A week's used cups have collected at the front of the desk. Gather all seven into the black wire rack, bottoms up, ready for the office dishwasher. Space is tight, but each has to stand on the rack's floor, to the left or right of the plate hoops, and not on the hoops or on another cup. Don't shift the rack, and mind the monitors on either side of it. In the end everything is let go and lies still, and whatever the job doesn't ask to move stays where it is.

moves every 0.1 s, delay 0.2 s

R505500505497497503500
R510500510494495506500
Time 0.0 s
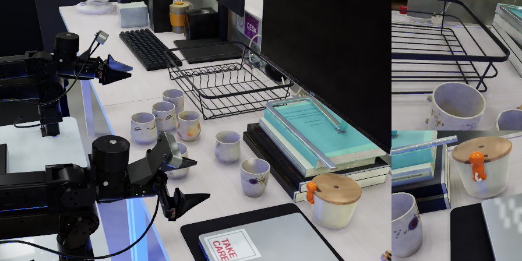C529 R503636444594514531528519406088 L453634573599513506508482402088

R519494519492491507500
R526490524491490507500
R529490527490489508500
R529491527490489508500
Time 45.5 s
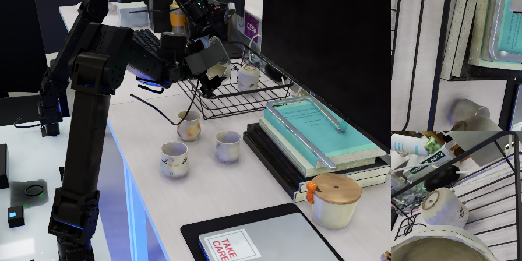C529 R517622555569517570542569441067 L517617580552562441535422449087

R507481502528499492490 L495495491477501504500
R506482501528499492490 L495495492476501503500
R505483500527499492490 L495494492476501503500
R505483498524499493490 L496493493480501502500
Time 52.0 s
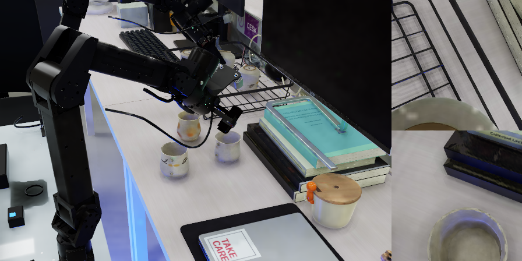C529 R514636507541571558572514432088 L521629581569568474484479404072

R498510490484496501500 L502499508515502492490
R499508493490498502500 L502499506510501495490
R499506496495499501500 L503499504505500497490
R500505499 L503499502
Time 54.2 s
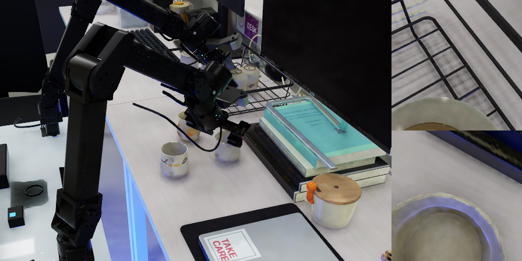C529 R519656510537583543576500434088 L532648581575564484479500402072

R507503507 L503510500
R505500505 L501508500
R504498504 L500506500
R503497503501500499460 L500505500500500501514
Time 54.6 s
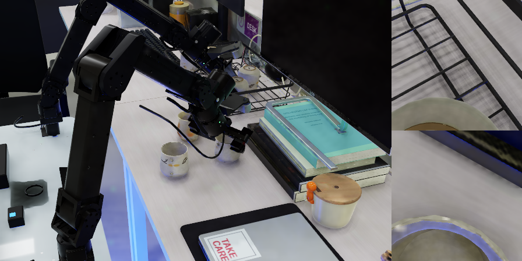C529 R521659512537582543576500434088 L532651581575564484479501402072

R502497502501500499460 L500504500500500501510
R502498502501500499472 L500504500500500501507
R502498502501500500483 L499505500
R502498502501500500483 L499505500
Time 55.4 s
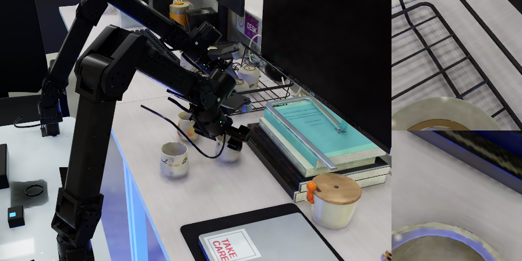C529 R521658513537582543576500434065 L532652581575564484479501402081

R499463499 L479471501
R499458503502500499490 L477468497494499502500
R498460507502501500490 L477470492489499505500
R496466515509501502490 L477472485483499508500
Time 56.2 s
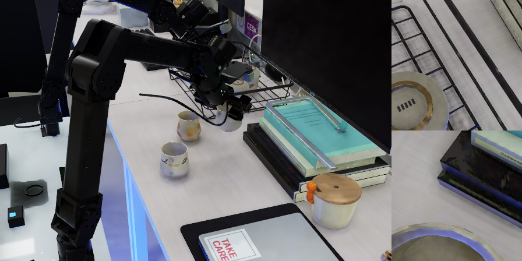C529 R521638518537577551574509434065 L521633576571566474482481403082

R496466529524501502490 L482476481478497510500
R496471525523501502490 L484479483478497510500
R495474523523500503490 L485481483478498510500
R496475520524500503490 L487483485478498509500
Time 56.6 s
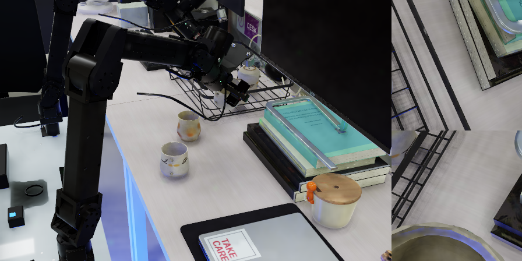C529 R520627530536560571573530438065 L514622569564564458490453412087

R497475518524500502490 L488484486478498509500
R497476515524500502490 L490486488479498509500
R497477514525500502490 L491487489479498509500
R497478512525500502490 L492489490478498510500
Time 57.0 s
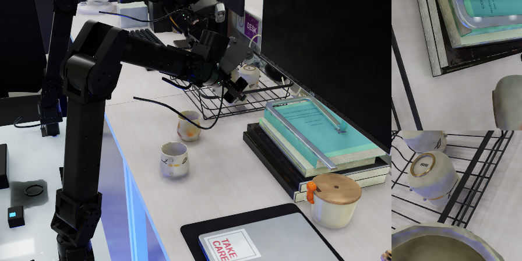C529 R520622536535542584570548447065 L511617565559558445499432427087

R497478511525500501490 L493491491478498510500
R497482510524500501490 L494493492478498510500
R497485508523500502490 L494493493478498510500
R498485507524500502490 L495495494478498510500
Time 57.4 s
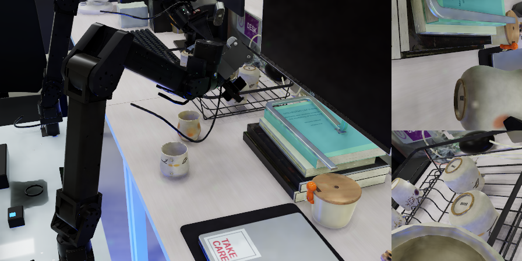C529 R519618539536518591567563461065 L509613562556549433509416446087

R498484506524500502490 L496495495478498509500
R498485504524500502490 L496494495478498509500
R498485503524500501490 L497493495478498509500
R498485502524501501490 L496492495478498508500
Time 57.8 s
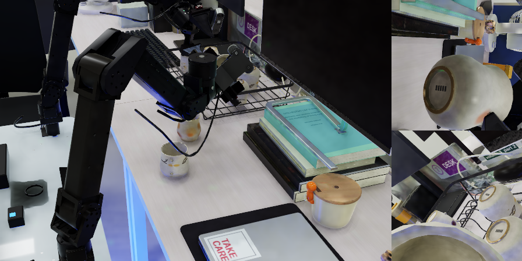C529 R519615542536495593564574479065 L508612560554537424521407469087

R498485502524501502490 L496490495478499508500
R497485501521501502490 L496489495481499506500
R498485501518501501490 L496489495484499505500
R499486500512500500490 L496491497491500503500
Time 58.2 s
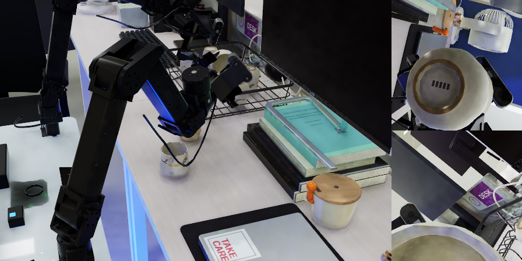C529 R519614544538474588561579497065 L508611559553523419532405494087

R499490498507500499490 L497493498496501501500
R500493498503500499490 L497496499
R500495499 L497497499
R500496499 L497497499
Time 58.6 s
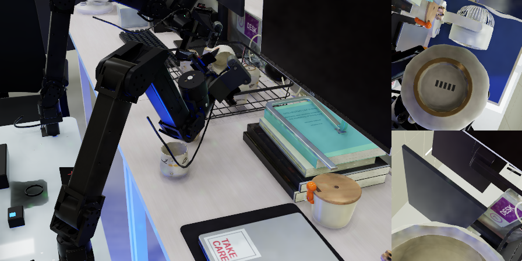C529 R518611544539466586561579504065 L507609558554519418534406501087

R500496499 L497497499
R500496499 L498498499
R500497499
hold
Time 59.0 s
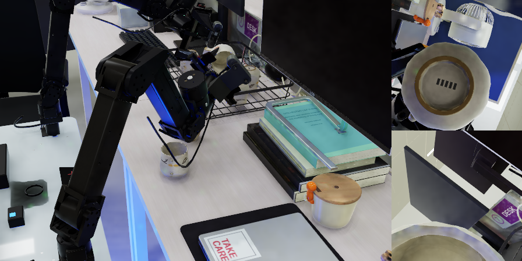C529 R518611544539465585562579504065 L507609558553518417534406501087

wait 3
R500500500 L506501492
L513503485499500500500
L521505478
L525509476
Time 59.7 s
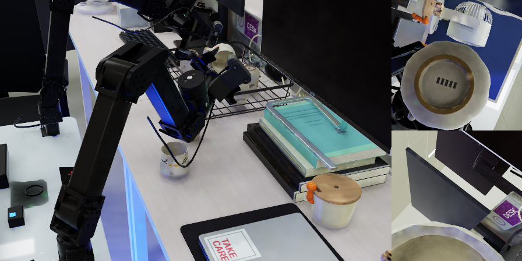C529 R518611544539465585562578505065 L507608557553518417534406502087

L525509478
L523507479
L517505487
L512504492
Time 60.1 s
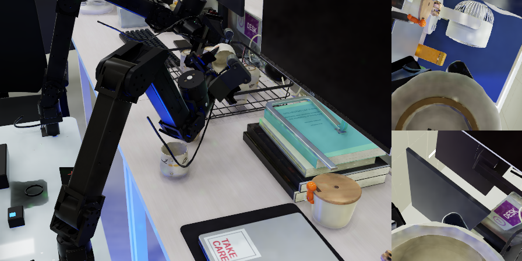C529 R518611544539464585562578505065 L516611547552518416535406502087

L508502497500499499460
L506502500500498499460
L504503501500498499472
L503502501501499499479
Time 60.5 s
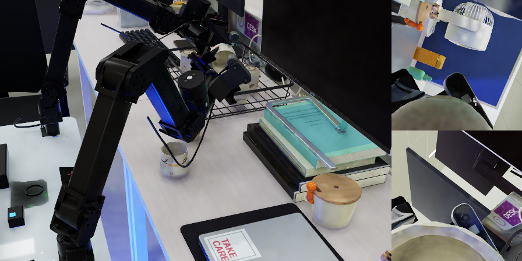C529 R519610544539464585562578505065 L518611544552517416535406502068

L503502501501499500479
L503502501501499500479
R500501501500500500525 L503502501
R500501501499500500525 L503502501
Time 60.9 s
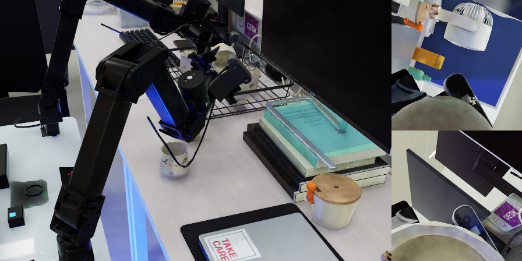C529 R519610544539464585562578505065 L518611544552517416535406503068

R500501500499500500518 L502501501
R500503501 L499498499
R500503501 L499498499
R500503501 L499498499
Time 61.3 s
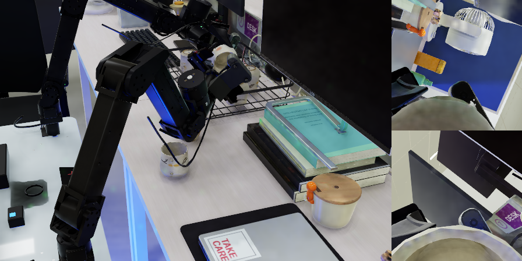C529 R519610544539463585562578505087 L519612545553518417535406502068

R500502500
R500501493498500500500 L499499506501500498490
R500501486496499500500 L498499513503499497490
R491502481490499499500 L498502526509497494490
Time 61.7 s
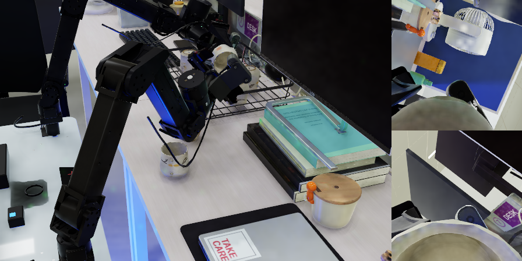C529 R518611543539465585561579504087 L519612545553518417534406502068

R481504478485498498500 L499505535514495491490
R471510486482498498500 L500507538518495489490
R468516493481497499500 L501510537519495489490
R471522498480498499500 L501513537520496490490
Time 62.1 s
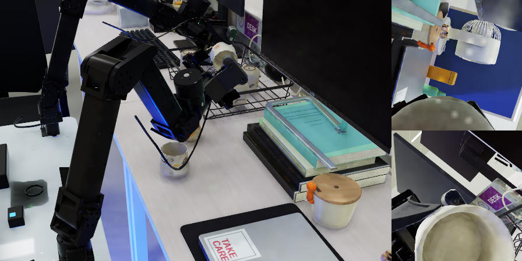C529 R513611535538478590563578493087 L519614556559524423526404490068

R476524498480498499500 L501514537520497491490
R481524498480499499500 L501515538521498491490
R485523498480499499500 L501517537521499493490
R488521498480499498500 L501517537521500494490
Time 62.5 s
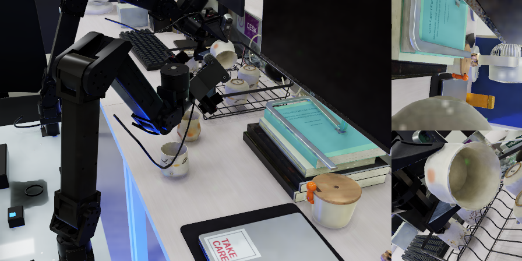C529 R502619534533500594564573477087 L519617570566534433514407467068

R490520498480499499500 L501517536521501495490
R491517499481499498500 L500516533521502495490
R492515499481499498500 L500515530521502496490
R494514498481498499500 L499512525521503497490
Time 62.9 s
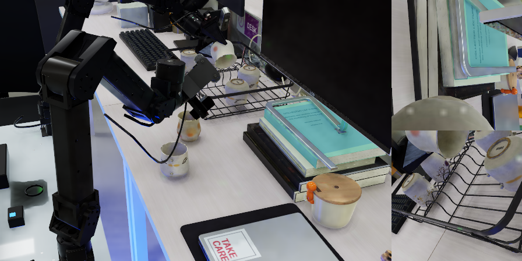C529 R497626534531523592566565462087 L520623584569545443507417444068

R495513498480498499500 L499511522521504498490
R495512498480499499500 L499510519521505499490
R495511498480499498500 L499510517521506500490
R496510497481499498500 L498509515521507501490
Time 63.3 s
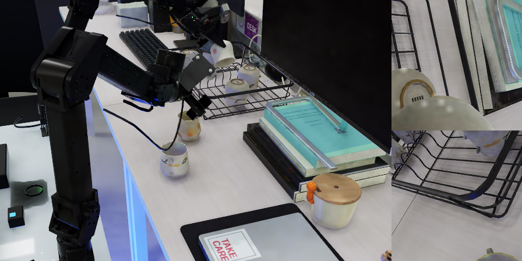C529 R494630534529544585568553450087 L520625592568556453500435424068

R498511497480498499500 L498509513520507501490
R498512496479498499500 L498508511520508502490
R498512496479499499500 L498508510519508502490
R497511496480499499500 L497507508519509503490
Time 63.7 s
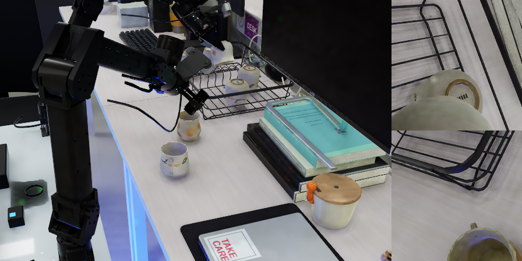C529 R493631533528559575571541442087 L520627597565565461494454412068

R498510496480499499500 L498507506519510504490
R498509495480499499500 L498507505518511505490
R498509495479498499500 L497507505517512506490
R498510495479498499500 L496508506517512507490
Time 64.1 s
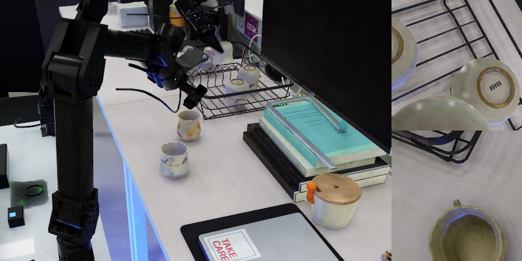C529 R492634533528577558573523435087 L521628601559576472482479404068

R498510494479499499500 L495508506517513507490
R497509493482499499500 L495507506514511507490
R498508493485499499500 L495507505511510506490
R499505495491500499500 L495506503506505504490
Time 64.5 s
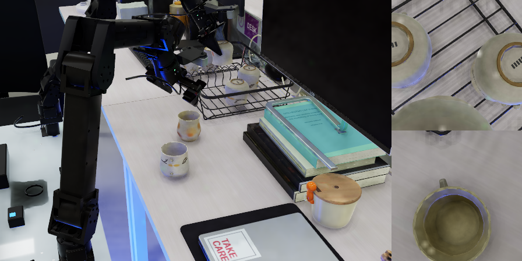C529 R491636532527588540575506434087 L521629603551584479467497406068

R501503496495501499500 L496505501502502503490
R501502498 L498503500
R502501499 L498503499
R501502499 L498503499
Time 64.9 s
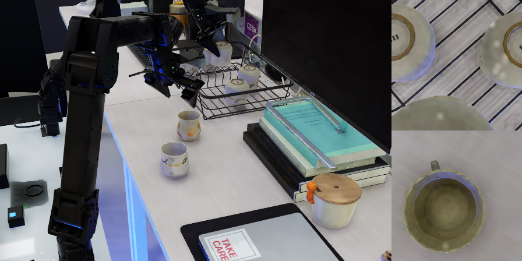C529 R490637531528590533576501434087 L520630604548586481463501407068

R501501499 L498503499
L498503500
L499502500
hold
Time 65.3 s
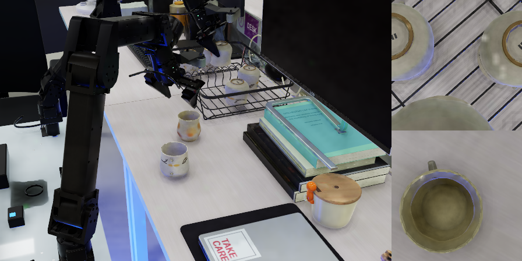C529 R490637531528590532575500434087 L520630604547586481463500407068

hold
hold
hold
R502508503 L503510499
